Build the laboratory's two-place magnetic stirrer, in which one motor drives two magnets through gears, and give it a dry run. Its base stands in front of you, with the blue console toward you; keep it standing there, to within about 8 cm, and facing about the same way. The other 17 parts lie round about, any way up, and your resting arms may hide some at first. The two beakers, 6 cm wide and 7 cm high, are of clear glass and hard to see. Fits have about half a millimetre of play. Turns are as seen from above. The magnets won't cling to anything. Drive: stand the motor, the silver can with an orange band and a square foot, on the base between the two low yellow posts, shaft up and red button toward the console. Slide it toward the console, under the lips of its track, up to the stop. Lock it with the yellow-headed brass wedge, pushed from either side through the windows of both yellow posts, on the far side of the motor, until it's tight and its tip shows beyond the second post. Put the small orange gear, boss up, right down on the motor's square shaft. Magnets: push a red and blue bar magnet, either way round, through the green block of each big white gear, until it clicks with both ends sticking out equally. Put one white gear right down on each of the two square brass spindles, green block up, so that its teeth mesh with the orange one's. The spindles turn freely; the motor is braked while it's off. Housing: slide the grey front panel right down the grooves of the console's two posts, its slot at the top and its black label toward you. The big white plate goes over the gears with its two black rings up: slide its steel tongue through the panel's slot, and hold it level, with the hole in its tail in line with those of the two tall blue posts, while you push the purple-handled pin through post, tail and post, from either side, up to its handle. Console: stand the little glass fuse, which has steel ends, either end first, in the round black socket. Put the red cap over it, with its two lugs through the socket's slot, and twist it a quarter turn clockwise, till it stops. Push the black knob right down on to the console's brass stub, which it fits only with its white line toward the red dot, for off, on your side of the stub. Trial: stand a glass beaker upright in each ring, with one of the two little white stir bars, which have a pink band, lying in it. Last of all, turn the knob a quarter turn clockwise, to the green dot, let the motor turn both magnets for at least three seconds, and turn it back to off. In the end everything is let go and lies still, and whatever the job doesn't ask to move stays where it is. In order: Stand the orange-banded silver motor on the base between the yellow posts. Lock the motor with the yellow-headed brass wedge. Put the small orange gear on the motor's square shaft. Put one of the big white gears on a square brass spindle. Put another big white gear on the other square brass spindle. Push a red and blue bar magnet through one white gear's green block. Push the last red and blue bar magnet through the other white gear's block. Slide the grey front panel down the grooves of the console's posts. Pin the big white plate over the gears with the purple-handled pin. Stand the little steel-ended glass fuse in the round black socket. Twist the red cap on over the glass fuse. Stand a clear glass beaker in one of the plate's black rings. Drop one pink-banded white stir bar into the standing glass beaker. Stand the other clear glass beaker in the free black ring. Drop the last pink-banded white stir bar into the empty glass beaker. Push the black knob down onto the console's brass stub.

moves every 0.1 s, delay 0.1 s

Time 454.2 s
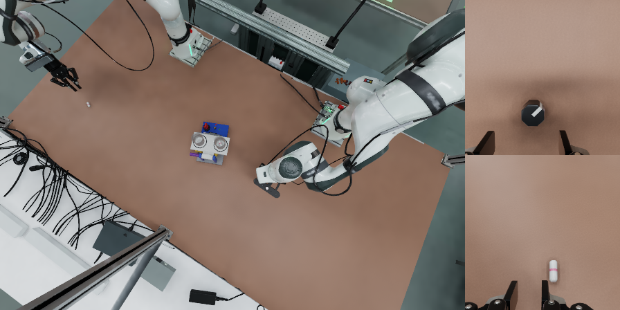C579 R280724390539574445414508449027e356613448 L548721268501600500417501556064e625580316

R485505492492503504500
R487494493493503504500
R488490495493503504500
R489491497493503503500
R491493498494503503500
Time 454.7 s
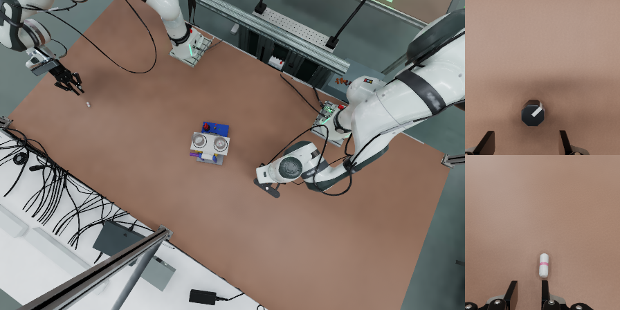C579 R277730388538573443414505449027e353618448 L548721268501600500417501556064e625580316

R493495500495502502500
R497496501497502501500
R500498500
R502499500
R504500499
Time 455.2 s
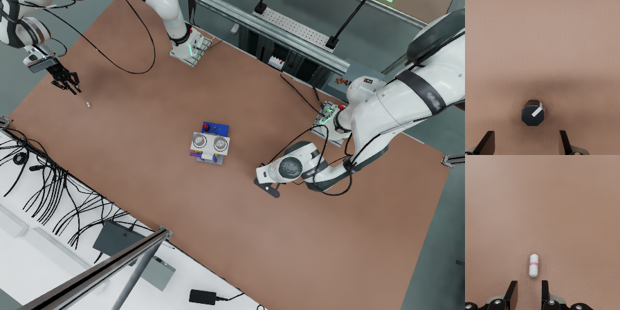C579 R274728388535571438413501451027e353618450 L548721268501600500417501556064e625580316

R504500500
R504500500
R503499501
R502498501
R501498501
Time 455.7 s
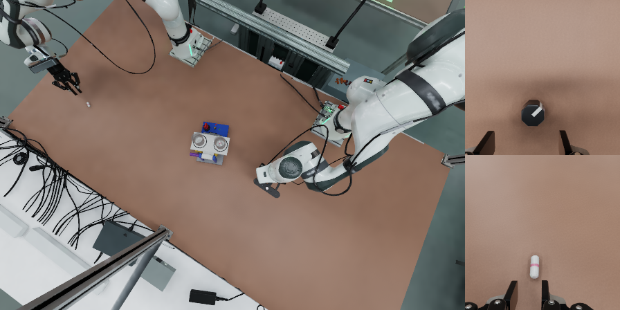C579 R275728388535570438412501452027e353618450 L548721268501600500417501556064e625580316

hold
hold
hold
hold
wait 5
R504511491
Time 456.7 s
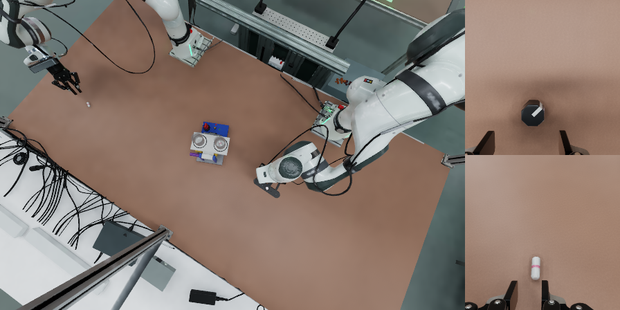C579 R275728388535571438412501452027e353617450 L548721268501600500417501556064e625580316

R507519484
R509523479
R509525478
R507524480
R504521484498501500500
